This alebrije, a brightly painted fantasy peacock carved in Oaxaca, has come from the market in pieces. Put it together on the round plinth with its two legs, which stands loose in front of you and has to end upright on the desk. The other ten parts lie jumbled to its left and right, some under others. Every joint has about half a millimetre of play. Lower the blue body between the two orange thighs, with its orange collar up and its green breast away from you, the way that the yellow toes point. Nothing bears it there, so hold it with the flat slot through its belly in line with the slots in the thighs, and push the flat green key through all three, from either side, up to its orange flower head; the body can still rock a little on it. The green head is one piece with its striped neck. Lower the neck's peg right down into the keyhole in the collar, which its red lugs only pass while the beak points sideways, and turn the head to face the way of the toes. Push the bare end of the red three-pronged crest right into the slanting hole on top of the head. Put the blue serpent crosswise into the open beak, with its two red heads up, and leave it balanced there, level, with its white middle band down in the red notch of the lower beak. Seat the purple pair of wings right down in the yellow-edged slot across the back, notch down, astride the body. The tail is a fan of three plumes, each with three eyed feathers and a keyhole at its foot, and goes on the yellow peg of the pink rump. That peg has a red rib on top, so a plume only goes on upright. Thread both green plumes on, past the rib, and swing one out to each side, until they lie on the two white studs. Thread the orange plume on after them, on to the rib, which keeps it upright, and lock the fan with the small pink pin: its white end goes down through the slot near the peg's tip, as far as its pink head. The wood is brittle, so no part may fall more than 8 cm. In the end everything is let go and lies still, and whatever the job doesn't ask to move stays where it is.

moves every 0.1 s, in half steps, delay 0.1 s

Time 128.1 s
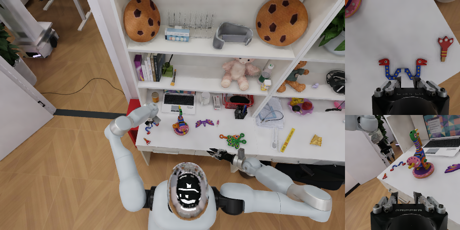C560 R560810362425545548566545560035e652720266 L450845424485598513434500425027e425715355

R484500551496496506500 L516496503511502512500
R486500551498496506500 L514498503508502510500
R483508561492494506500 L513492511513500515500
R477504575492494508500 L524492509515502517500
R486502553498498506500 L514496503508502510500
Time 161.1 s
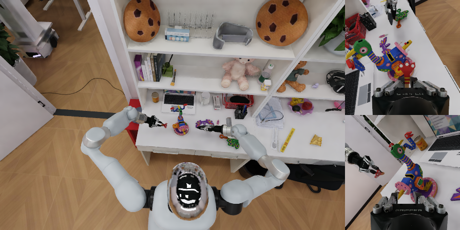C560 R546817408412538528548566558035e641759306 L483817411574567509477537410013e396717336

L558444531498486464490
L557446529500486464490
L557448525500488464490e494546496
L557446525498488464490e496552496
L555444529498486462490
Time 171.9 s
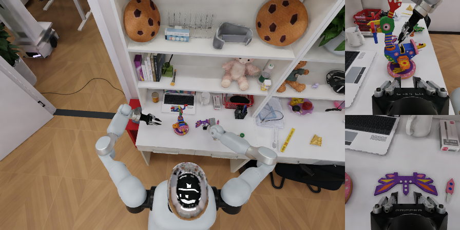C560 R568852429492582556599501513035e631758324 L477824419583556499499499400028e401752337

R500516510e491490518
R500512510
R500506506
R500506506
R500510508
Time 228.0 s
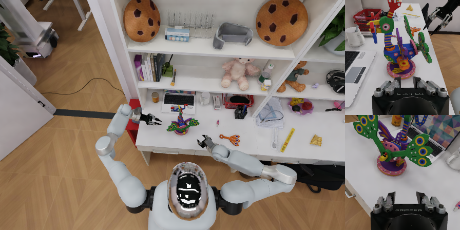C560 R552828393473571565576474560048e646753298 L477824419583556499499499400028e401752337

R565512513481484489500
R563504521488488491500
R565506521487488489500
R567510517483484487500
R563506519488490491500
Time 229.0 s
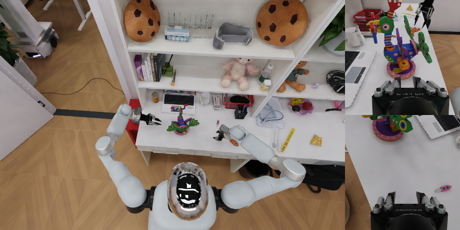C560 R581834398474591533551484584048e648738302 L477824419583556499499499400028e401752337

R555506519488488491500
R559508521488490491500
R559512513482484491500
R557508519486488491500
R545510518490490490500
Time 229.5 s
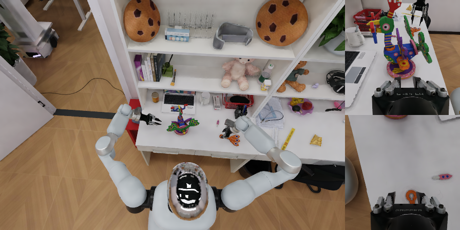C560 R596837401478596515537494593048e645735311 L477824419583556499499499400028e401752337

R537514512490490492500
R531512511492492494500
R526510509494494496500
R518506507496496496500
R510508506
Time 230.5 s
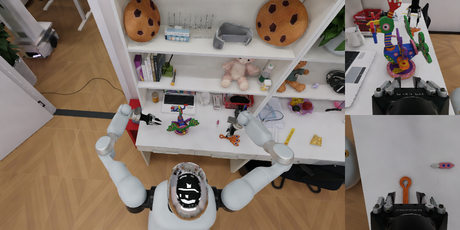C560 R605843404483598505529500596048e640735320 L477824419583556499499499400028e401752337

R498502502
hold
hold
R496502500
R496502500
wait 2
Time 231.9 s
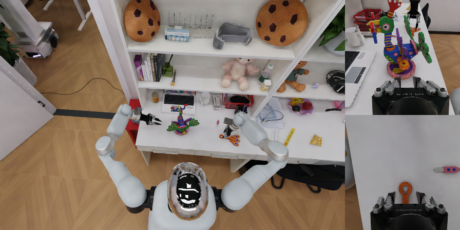C560 R601851405484599504529501596048e636738324 L477824419583556499499499400028e401752337

R494518502
R496514502
R496512502
R496512502
R496514502
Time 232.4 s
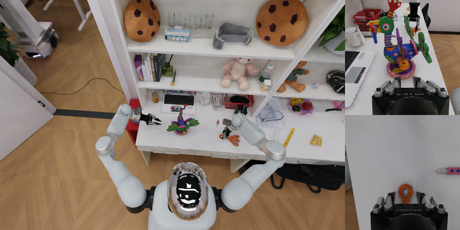C560 R600855405484599504529501596048e635740326 L477824419583556499499499400028e401752337

R498510502
R498504502
hold
R498498502500500500460
R498498500500500500460
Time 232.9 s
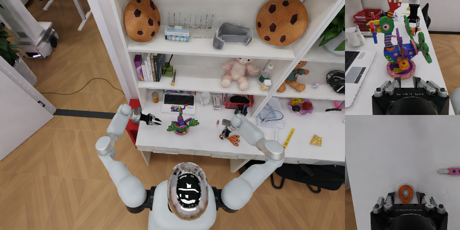C560 R600857405484599504529501596043e634741326 L477824419583556499499499400028e401752337

R498498500500500500462
R500498500500500502465
R500500500500500500465
R502500500498500500465
hold
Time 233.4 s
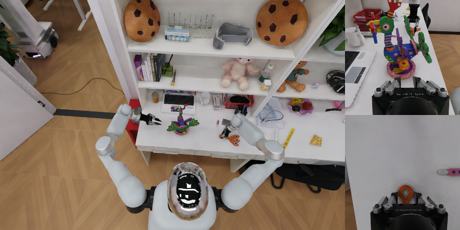C560 R599857406484599504529501596035e634741326 L477824419583556499499499400028e401752337

hold
hold
hold
R500484500
R500466500
R486452499508490494490
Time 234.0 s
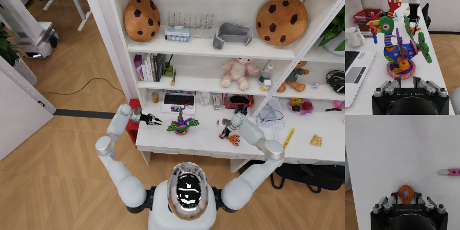C560 R599855405484599503528502596035e635740326 L477824419583556499499499400028e401752337

R474450495513480487490
R453460488515474485490
R451472488517472483490
R449480484515472483490
R451482484515472483490
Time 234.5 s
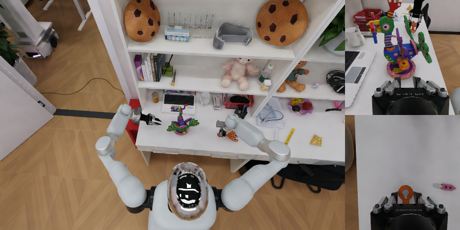C560 R592845404496599514509486599035e637734324 L477824419583556499499499400028e401752337

R451484486515470483490
R449486486515470483490
R449488486515472483490
R449488486515472483490
R449488486515470483490
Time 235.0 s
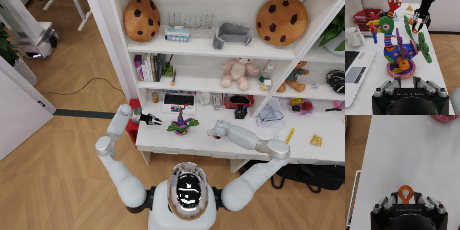C560 R580842402507595529481473594035e636731326 L477824419583556499499499400028e401752337

R449488486515470483490
R449490486515472483490
R449490486515472483490
R449492482515472483490e509612472
R449496476515474487490e501586480
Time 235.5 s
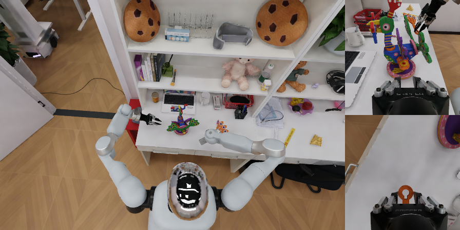C560 R569838400513587547451465580035e633736329 L477824419583556499499499400028e401752337

R447494478513474487490
R449492482513472483490
R449490484515472483490
R451494482515472483490e482532509
R451494482513472483490e482532509
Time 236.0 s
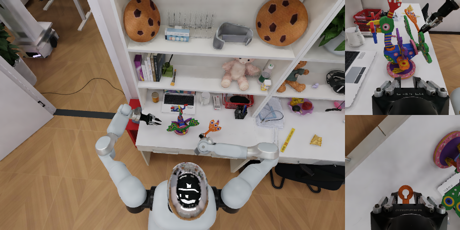C560 R557835397512577563428463559035e631748329 L477824419583556499499499400028e401752337

R449494480513472483490
R451492484515472483490
R453494484515472483490e482532505
R453492486515472483490e488544495
R453496482513474483490
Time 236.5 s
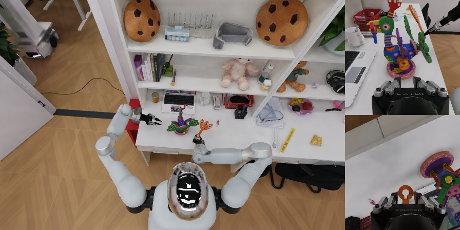C560 R545832395506564577410470532035e626754332 L477824419583556499499499400028e401752337

R453492486513474483490
R453492486515472481490e488536493
R455490490515472481490e493542484
R457500484513476483490
R454492492515474483490
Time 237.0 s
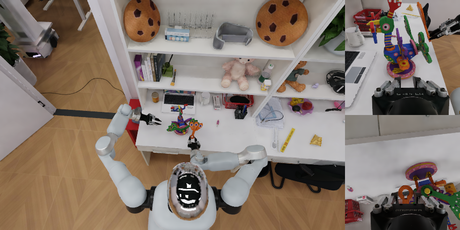C560 R533829392495552585401483505035e622762331 L477824419583556499499499400028e401752337

R454498492515472483490e490518498
R474496501510484492490e499518488
R484506503504490492490
R479498515510488490490
R475498513510488492490
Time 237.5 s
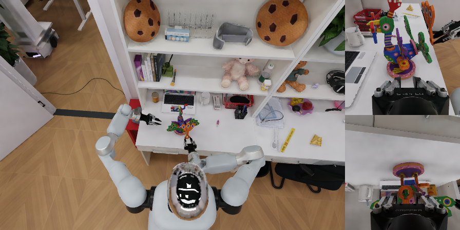C560 R524829391485544588401495485035e620765332 L477824419583556499499499400028e401752337

R482500509506490494490e500510494
R493500512504496496490e503514488
R503504516
R501504516
R497502514
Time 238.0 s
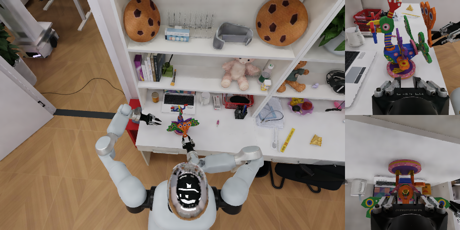C560 R521829394482541589402500480035e619766332 L477824419583556499499499400028e401752337

R497502516
R497500516e504508492
R498500510e504508490
hold
R504500502
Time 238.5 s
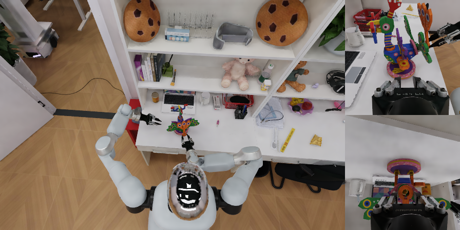C560 R520830396482541589402500480035e618768331 L477824419583556499499499400028e401752337

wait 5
R500500502502498500490
R500502504
R502506504
R498504506
R496504508
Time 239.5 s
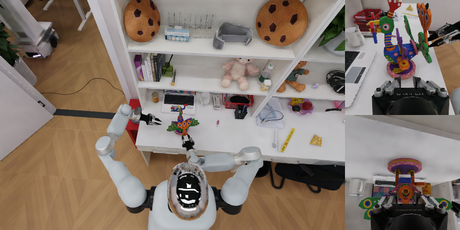C560 R521830397481540590402500479035e619768331 L477824419583556499499499400028e401752337

R495502512e500512492
R493500514e500514492
R497504514
R497504514
R497502514
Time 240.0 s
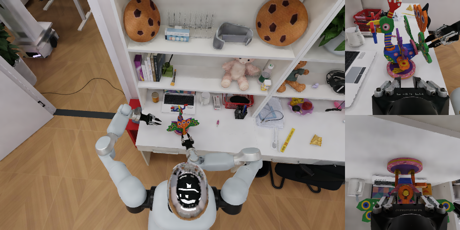C560 R520831400481541589402500479035e618769330 L477824419583556499499499400028e401752337

R497502514
R495502516
R497502512
R498500506
hold
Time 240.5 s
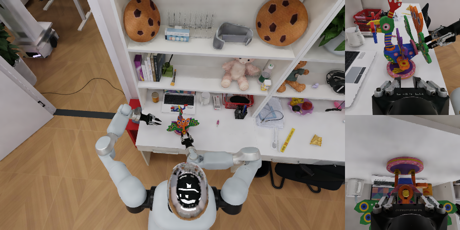C560 R519832403481541589402500479035e617770331 L477824419583556499499499400028e401752337

hold
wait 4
R498500502502500502490
hold
R498502504
R498502508
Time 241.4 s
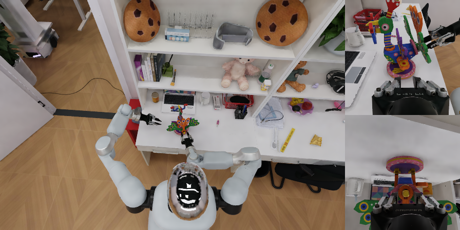C560 R519832404481540590402500479035e617770331 L477824419583556499499499400028e401752337

R498502506
R498500504
hold
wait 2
R500500502500500500514
R500500502500500500514
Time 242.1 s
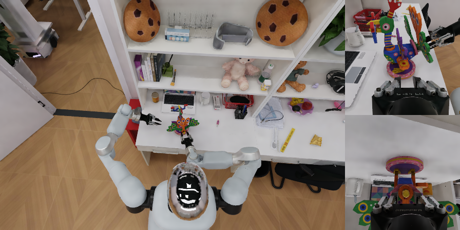C560 R519832404481540590402500479036e617770331 L477824419583556499499499400028e401752337

R500498502500500502512
R498498500500500502505
hold
hold
hold
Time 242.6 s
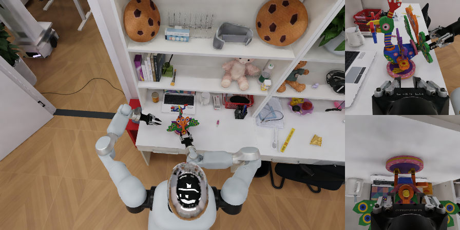C560 R519832405481540590402499479048e617770331 L477824419583556499499499400028e401752337

R503494484
R507488470
R510480449
R513474435
R506482450e521510473
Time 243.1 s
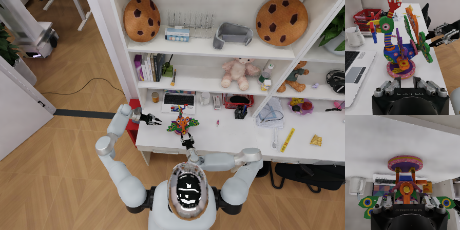C560 R521828398481539590402499480048e620769329 L477824419583556499499499400028e401752337

R528488467492502500486e534500464
R557486475484506501486
R543484484488504503490
R539490512490506502500
R551506530482508503500
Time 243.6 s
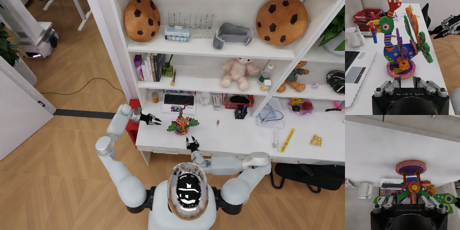C560 R530826391483548586402497483036e628766322 L477824419583556499499499400028e401752337

R562500543484510501500e533472474
R564500547484510501500e529476477
R562506545482510503500
R564502549484510501500
R564504547484510501500
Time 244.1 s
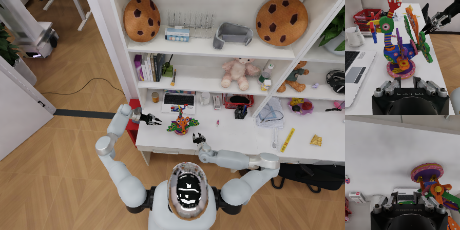C560 R544828399488563577401492491036e635759317 L477824419583556499499499400028e401752337

R564504547484510501500
R564504547484510501500
R562504549484512501500
R566506549482512501500
R562504549484510501500
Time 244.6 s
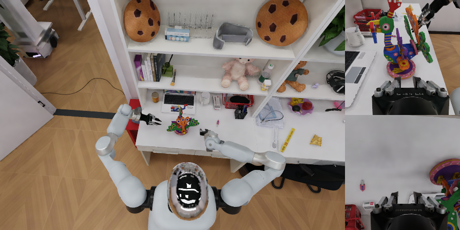C560 R558831409493575565401490501036e638753317 L477824419583556499499499400028e401752337

R566504551484510501500e498498504
R564506547482510501500e494500508
R560508547482512501500
R558508547482510501500
R562506549484510503500
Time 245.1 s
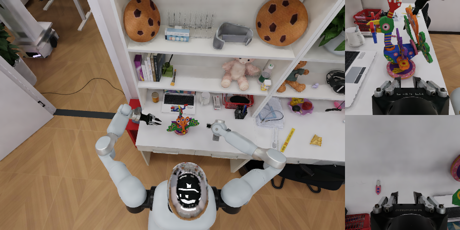C560 R573834420497586551401490511036e637751320 L477824419583556499499499400028e401752337

R562506547484510503500
R562508545482510501500
R560508547482512501500
R556508545484510501500
R535504528492506500500
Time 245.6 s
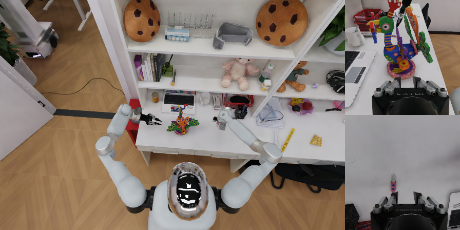C560 R588836430499593536402491520036e632749327 L477824419583556499499499400028e401752337

R527506521494506500500e485476525
R523512519492504500500e481472531
R531510523492504498500
R525510517492504500500
R517508513
